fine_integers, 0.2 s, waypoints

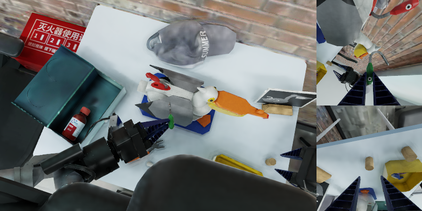R 271 -303 69, 6 37 -93, -98 17 0, 45. L 265 54 184, 74 -66 -8, 41 36 84, 15. Camera 128 35 872, 25 8 -97, 29 -96 0
27074,-30320,6850,-18158,21655,3604,4527,26480,5358,18380,12594,10770,2056,1460

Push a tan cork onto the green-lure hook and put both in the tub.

27255,-29692,4427,-18154,21662,3589,4084,26471,5356,18365,12591,10763,2063,0
